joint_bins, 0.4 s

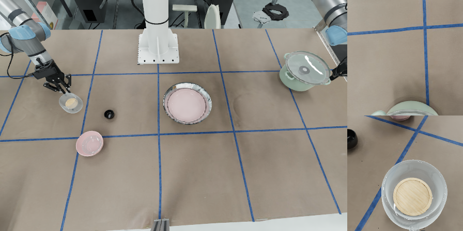R joints 27 -111 104 -23 88 48, 358 -493 52, 41 20 -89, 42 -91 0, 19. L joints -89 -86 -100 -82 -131 4, 446 834 234, -6 9 -99, -6 -99 -9, 87. Camera 857 24 807, -41 6 -91, 6 100 3

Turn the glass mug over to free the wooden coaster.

130 126 132 126 130 127 0 128 128 128 128 128 128 253
